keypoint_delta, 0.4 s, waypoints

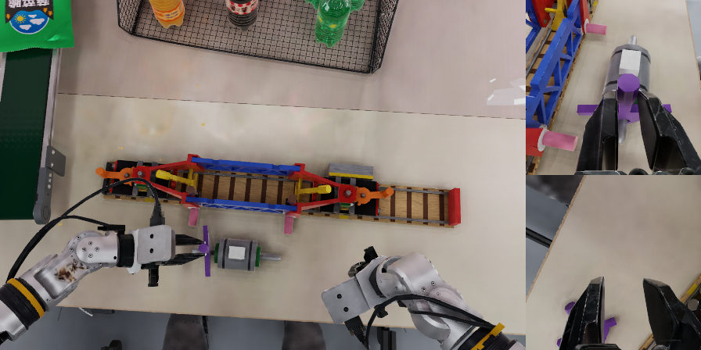R 153 768 28, -16 99 2, -43 -9 90, 27. L -104 759 81, 87 49 8, 8 1 -100, 13. Camera 850, 0 97 26, 100 0 0

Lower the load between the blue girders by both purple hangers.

R538519465582496535548503522 L500500500499500514501500487
